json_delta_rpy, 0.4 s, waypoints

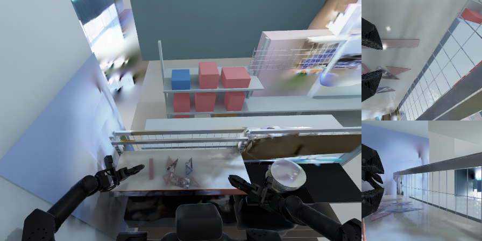R 363 -224 126, 57 82 -1, -1 0 -100, 26. L 454 305 92, 57 -62 -54, 0 -66 75, 38. Camera -51 34 1037, 70 2 -72, 0 -100 -3

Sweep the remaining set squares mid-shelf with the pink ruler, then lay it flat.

{"done": true}
